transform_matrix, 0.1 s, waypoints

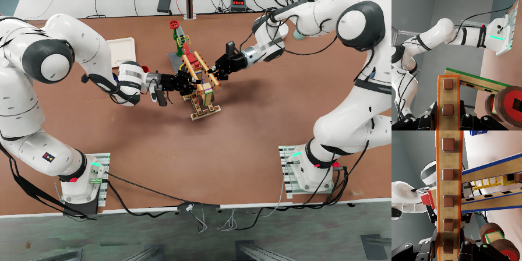R 359 -81 220, -41 91 0, -19 -9 -98, 32. L 300 -24 228, -20 -97 9, -19 -5 -98, 32. Camera -257 11 1030, 39 -1 -92, -5 -100 -1
right matrix: 0.892 -0.187 -0.412 0.359 0.402 -0.088 0.911 -0.081 -0.207 -0.978 -0.003 0.220; gripper: 0.032
left matrix: -0.960 -0.193 -0.204 0.300 0.218 -0.053 -0.975 -0.024 0.177 -0.980 0.093 0.228; gripper: 0.032

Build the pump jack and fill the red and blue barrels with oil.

right matrix: 0.891 -0.190 -0.413 0.359 0.403 -0.089 0.911 -0.083 -0.210 -0.978 -0.003 0.220; gripper: 0.001
left matrix: -0.961 -0.189 -0.203 0.300 0.216 -0.053 -0.975 -0.023 0.174 -0.981 0.092 0.227; gripper: 0.001
